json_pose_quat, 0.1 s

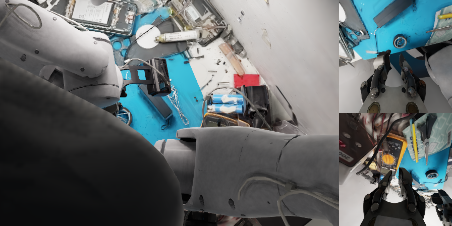R 237 -95 101, 10 -7 -99, -40 91 -11, 16. L 264 111 96, 0 0 -100, -77 -63 0, 20. Camera 182 -65 934, 14 8 -99, 48 -88 0
{"right": {"position": [0.237, -0.095, 0.101], "rotation": [0.039, -0.208, 0.976, -0.046], "gripper": 0.016}, "left": {"position": [0.264, 0.111, 0.096], "rotation": [0.002, 0.903, -0.429, 0.001], "gripper": 0.020}}

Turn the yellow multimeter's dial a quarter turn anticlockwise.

{"right": {"position": [0.225, -0.076, 0.116], "rotation": [0.042, -0.212, 0.975, -0.044], "gripper": 0.017}, "left": {"position": [0.267, 0.131, 0.111], "rotation": [0.000, 0.904, -0.428, 0.001]}}
